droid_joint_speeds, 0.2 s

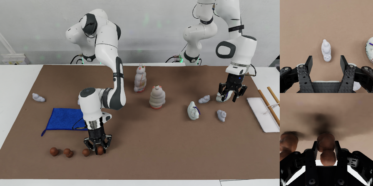R joints 51 52 -46 -90 59 151 154, 787 -229 23, 50 7 -87, -13 99 1, 39. L joints 9 -14 -9 -148 -29 163 37, 536 486 132, 49 -6 -87, -11 -99 0, 60. Camera 1036 -40 875, -59 2 -80, 1 100 2

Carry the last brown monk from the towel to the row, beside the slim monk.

[0.09, 0.12, -0.15, 0.03, 0.22, -0.07, -0.09, 1.00, 0.00, 0.00, 0.00, 0.00, 0.00, 0.00, 0.00, 0.32]
